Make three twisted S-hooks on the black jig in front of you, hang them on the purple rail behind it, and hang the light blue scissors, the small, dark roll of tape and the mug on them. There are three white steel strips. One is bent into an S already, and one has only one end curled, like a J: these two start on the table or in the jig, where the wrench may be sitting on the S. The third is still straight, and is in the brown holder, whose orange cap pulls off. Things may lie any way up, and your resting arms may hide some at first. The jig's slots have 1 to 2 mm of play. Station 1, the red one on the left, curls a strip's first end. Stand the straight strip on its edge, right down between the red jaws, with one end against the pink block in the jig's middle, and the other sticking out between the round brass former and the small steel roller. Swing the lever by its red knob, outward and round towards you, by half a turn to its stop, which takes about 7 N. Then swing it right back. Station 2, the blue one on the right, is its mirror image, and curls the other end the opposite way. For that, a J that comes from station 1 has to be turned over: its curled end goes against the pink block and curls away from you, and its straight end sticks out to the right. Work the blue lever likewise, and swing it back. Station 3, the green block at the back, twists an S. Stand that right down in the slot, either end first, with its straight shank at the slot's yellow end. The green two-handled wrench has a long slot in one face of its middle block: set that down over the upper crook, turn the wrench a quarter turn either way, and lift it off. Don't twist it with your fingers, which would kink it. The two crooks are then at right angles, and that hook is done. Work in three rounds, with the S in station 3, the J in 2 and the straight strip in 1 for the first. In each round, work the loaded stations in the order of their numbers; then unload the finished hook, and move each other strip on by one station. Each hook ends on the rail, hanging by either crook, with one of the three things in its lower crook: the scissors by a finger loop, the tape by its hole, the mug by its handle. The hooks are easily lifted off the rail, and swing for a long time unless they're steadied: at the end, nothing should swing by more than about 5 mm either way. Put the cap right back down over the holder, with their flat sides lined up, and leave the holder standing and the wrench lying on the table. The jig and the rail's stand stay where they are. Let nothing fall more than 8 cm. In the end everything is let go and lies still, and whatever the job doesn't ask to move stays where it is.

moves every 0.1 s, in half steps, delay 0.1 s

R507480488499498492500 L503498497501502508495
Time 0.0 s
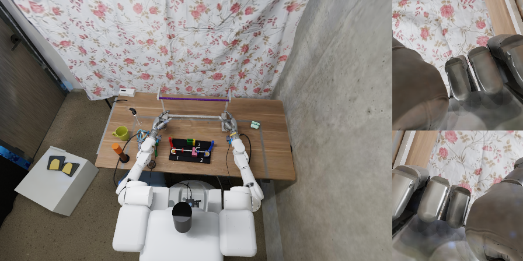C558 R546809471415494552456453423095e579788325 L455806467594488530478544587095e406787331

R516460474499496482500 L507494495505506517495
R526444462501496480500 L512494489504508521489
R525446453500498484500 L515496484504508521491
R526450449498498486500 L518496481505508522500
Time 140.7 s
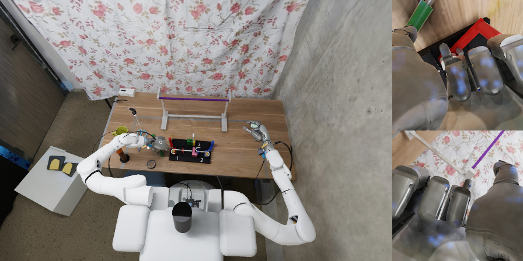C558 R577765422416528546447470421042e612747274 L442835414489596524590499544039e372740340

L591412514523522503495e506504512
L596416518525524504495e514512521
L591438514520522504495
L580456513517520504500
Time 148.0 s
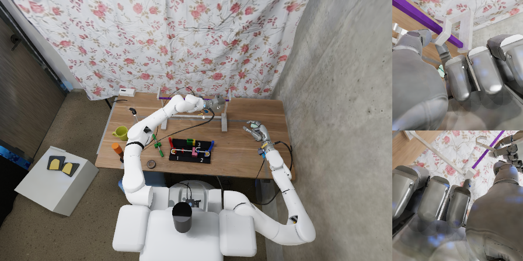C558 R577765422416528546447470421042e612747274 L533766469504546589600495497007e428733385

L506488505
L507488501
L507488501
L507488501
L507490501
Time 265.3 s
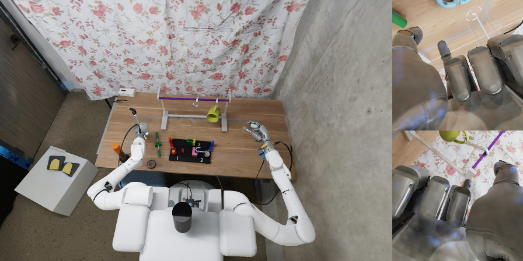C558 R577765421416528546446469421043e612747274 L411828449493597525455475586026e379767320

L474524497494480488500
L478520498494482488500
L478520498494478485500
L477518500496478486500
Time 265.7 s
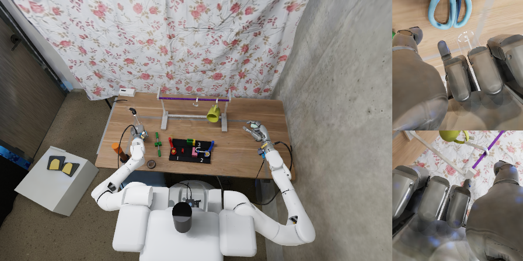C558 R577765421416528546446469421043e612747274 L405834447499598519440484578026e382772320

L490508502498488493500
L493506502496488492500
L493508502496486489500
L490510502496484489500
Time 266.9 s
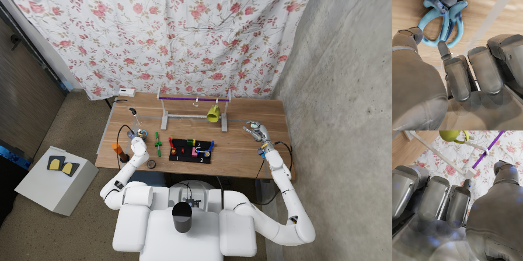C558 R577765421416528546446469421043e612747274 L400839447510598514420499560026e390778324

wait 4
L502514501
L505528504
L506524502500502497500
L504520501
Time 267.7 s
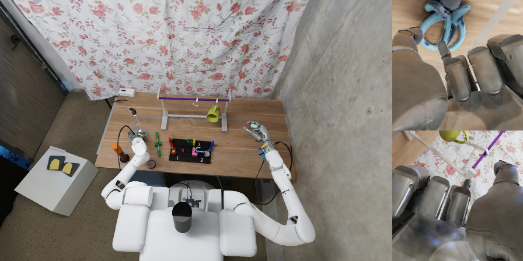C558 R577765421416528546446469421043e612747274 L401842448510598514420500561026e391779324

L499518502
L500524500
L503520500
L503516500500500500491
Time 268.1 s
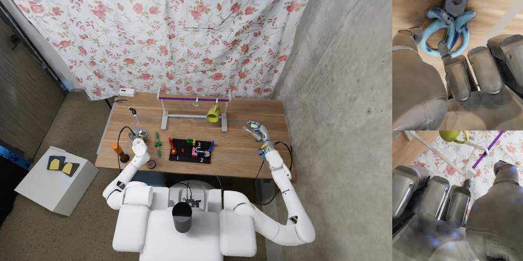C558 R577765421416528546446469421043e612747274 L401846448511598514421500561026e393781324

L503512503500502500491
L503514503
L503510503
L502506501500500500484
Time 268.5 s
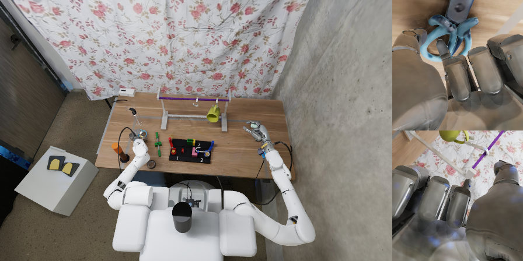C558 R577765421416528546446469421043e612747274 L401849448511598514421500561016e393781324

L502504501500500500484
L500502503500500500495
L502502501500500500495
L501502498500500500495
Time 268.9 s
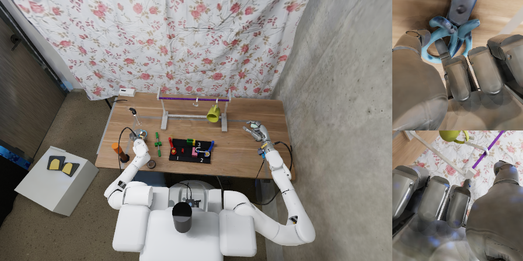C558 R577765421416528546446469421043e612747274 L401849449511598514421500561008e394781324

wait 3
L501486498
L501472498
L500448503502504501495
L497434503502508504495
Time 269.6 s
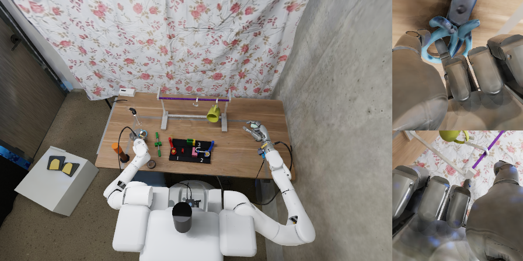C558 R577765421416528546446469421043e612747274 L402847448512599513421501562008e392780324

L502444501501520508495
L507464498498532512495
L512476489496538512495
L514476486496536515495
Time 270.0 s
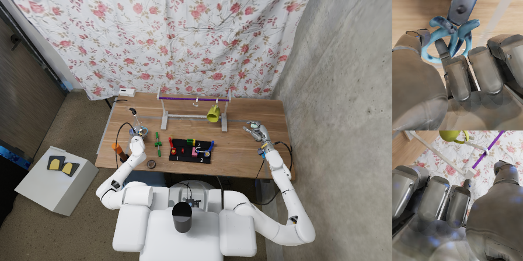C558 R577765421416528546446469421043e612747274 L404838448509599510433498574008e385774323

L520472485496536515495
L527474483496538515495
L532472480496538515495
L535472479496538515495
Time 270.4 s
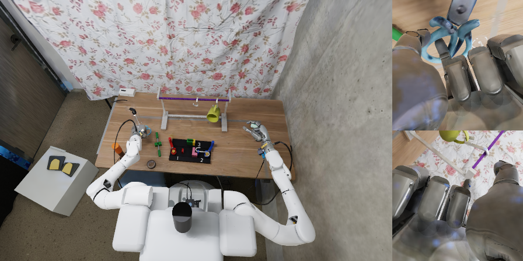C558 R577765421416528546446469421043e612747274 L410833444501600506455496589008e377764322

L540470479494538513495
L542468477497538513495
R493504502495496506500 L546466478497538513495
R485508503490494515500 L549466475497538513495
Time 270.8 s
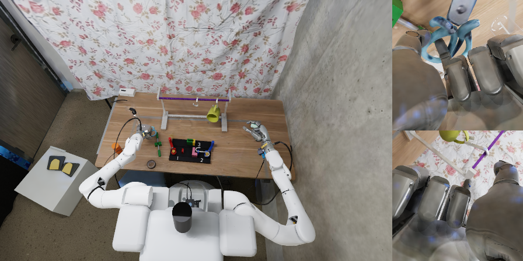C558 R577766421415527546447468421043e612747275 L419829439494600503481496598008e373756322

R465520508487488523500 L551464475497538513495
R447532511484484526500 L553464476497538513495e498492506
R440538513486480524495 L550466479497534513495e503506505
R440538513488480521495 L548468482498530509495
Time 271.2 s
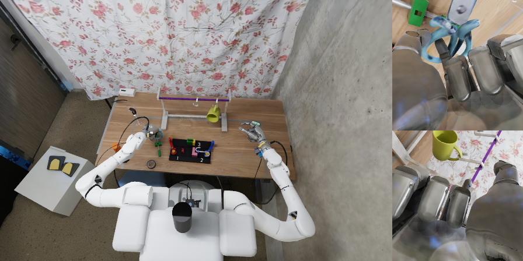C558 R568770423408517535461453421043e614747280 L429823433485599502508500600008e371751324

R452532512490484515500 L538474487499524507495
R450534511492482514500 L534474489501522508495
R444536512493478512500 L537474486500524510495e508514512
R444538512493480512500e496532553 L540474486499526507495e510518513
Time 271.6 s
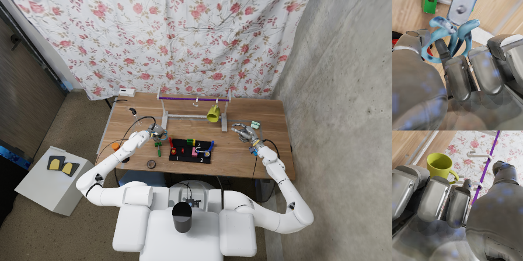C558 R557777424403508521478444420041e615748290 L437820428479598503526503597008e371751326

R444536512493480512500e490546551 L542472490499524504495
R439532515493476512500 L537472489499524507495
R441528516495476509500 L537474489499524507495
R441530516495476506494 L541474487499526507495
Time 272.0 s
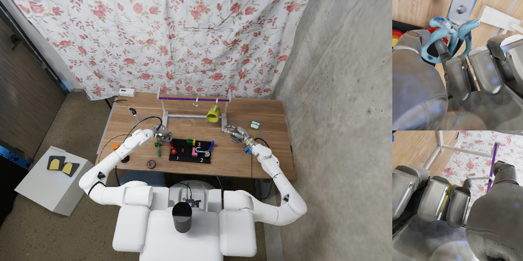C558 R545785426400500505496438422041e613755301 L445816424475597505542507591008e373753329

R437532514495474506494 L541474487500526510495e516514531
R442528515495476506500 L537474489499526507495e518514532
R442528515495476506500 L539474490499526507495
R439530512495474503500 L536476490498526509495
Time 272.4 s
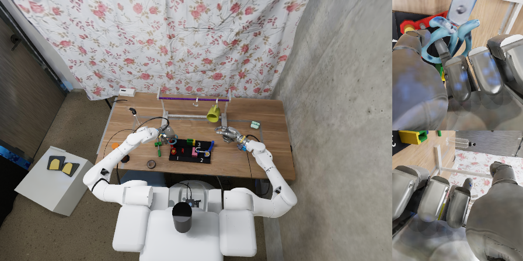C558 R533792427401495487513435425034e608764313 L453813420470595507558512581008e376755335

R443526513496476502500 L535476492499524507495
R444524512496474499500 L533476494499526507495
R441528509496472499500 L535478492500528510495
R450522511496476499500 L531480494499524507495
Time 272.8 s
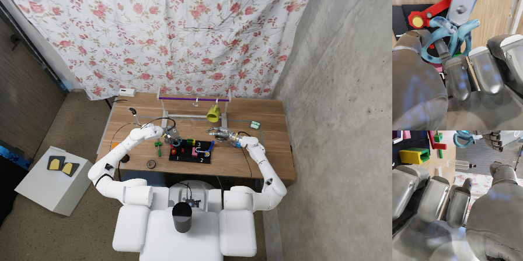C558 R521799427405494469527432432034e601770326 L459810417466593511571518569008e380756342

R450522508495474496500 L531478494499526507495
R444526506496470492500 L529480493500530510495
R454518506497478495500 L527482496499522507495
R459514503496478492500 L521482499499522507495
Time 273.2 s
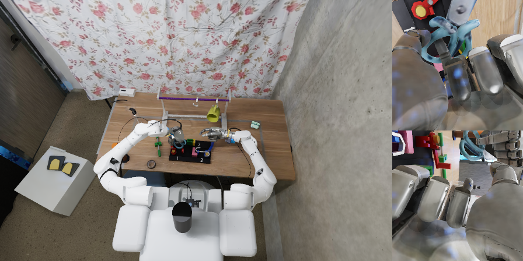C558 R510804427413495451538429441034e591772340 L465807414463592516581523554008e385756351

R458520497496476489500 L520486498498526509495e519474543
R459512500498478490500 L518486499499524507495e516470541
R470508499498482490500 L510486503501520508495
R477508497499484489500 L509488502501518506495
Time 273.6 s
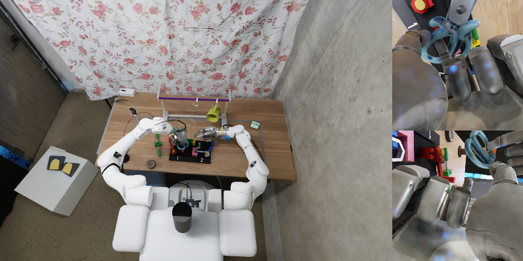C558 R502808426422498438542425449034e584770351 L469806412461590520587529539008e389753358

R478506495498486490500 L509490502499516504495
R481504498499488492500 L506492502499514504495e507472523
R486504499498490493500e487476528 L505494504501510506495e504468521
R488502498499490494500e491474527 L501492506501510506495
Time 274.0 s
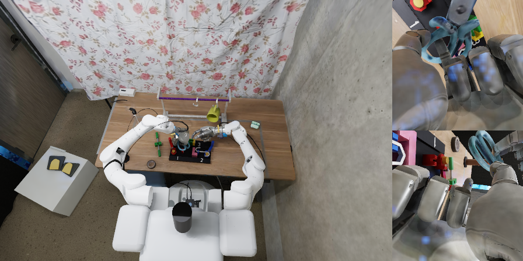C558 R497809425428501431542422454034e579767357 L471805411461589523590532529008e391750362

R493506497500490490500 L502494504500510503495
R489504494499492492500 L503494503500510503495
R489500494498492493500 L502496501500510503495
R493500497498494496500 L500496503500506503495e501478511
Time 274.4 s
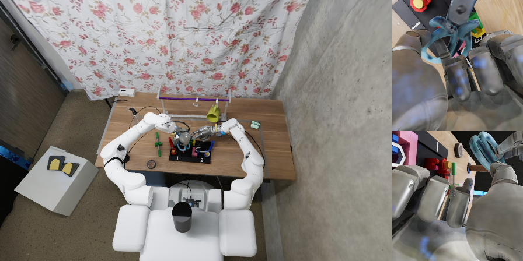C558 R495810423432504426541419458034e577763361 L471805411461588526591534523008e393747365

L499496504e497480507
L497494507
L498496506
L497498503
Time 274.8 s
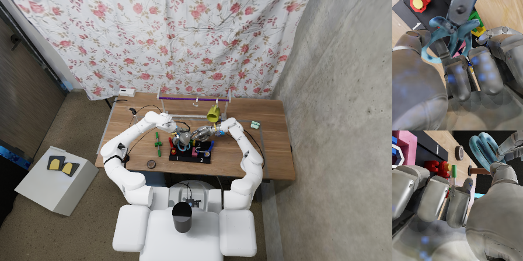C558 R495810423434505425541419459034e576763362 L472804411460588526591535521008e393745367

hold
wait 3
R490504487500500503500
R482506478
R480508474496500505500
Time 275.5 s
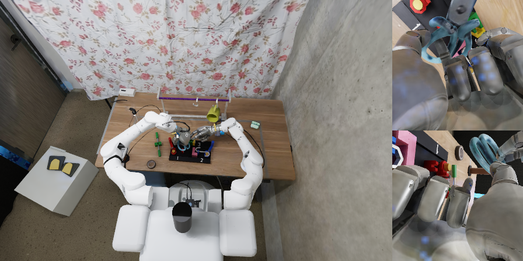C558 R494810422434505425541419458034e576763361 L471804412460588526591535521008e393745367

R484506482
R486504486
R487500487
R489500486e517494495
